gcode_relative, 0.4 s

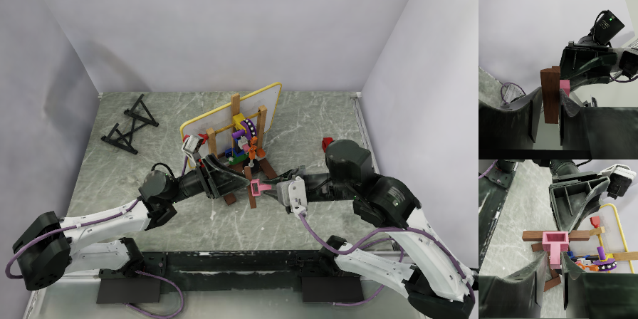R 105 -86 363, 10 92 -37, 79 15 60, 19. L 135 -33 347, 21 -90 37, -62 17 77, 22. Camera -180 -11 963, 51 -2 -86, -1 -100 1

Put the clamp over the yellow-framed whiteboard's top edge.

T1 G91 G1 X0.0 Y0.0 Z0.0 A0.0 B0.0 C0.0 S0.0
T2 G91 G1 X-0.4 Y0.0 Z-0.2 A0.0 B0.0 C-0.1 S40.1
